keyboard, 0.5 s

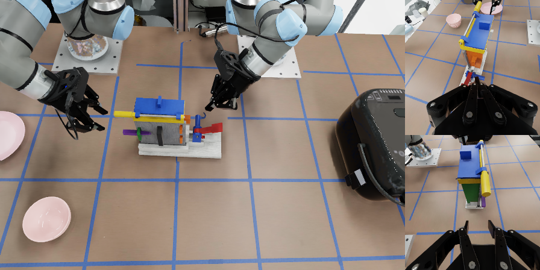R -248 663 395, 51 86 1, -1 1 -100, 52. L 64 643 439, -55 81 -21, -27 7 96, 0. Camera 823, 6 88 47, 100 -7 0

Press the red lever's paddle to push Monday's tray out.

R> d32 f39 w7 l13 L> d5 f18 s11 i2 e6 l2
